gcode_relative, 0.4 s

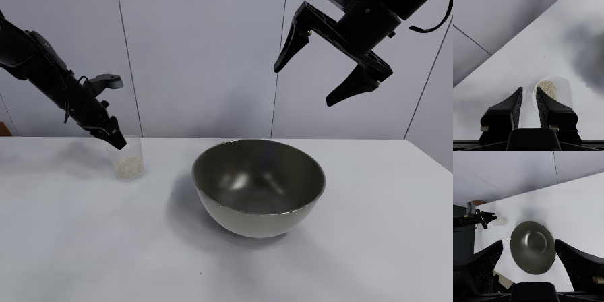R 411 -128 226, 35 49 -80, 7 -86 -50, 100. L 508 239 69, 32 -32 -89, -68 -73 2, 24. Camera 13 -3 327, 87 0 -50, 1 -100 1

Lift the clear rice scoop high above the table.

T1 G91 G1 X-9.7 Y4.3 Z-1.4 A-5.8 B-5.9 C1.1 S99.8
T2 G91 G1 X1.0 Y-0.2 Z23.7 A0.0 B-0.5 C-0.1 S0.0
